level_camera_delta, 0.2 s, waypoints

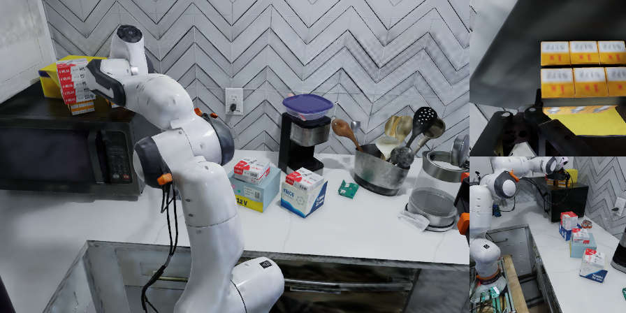R -416 461 1224, -37 72 58, -86 -2 -51, 73. Camera 835, 0 51 86, 100 -1 0

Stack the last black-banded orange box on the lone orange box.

R499497503501500500461
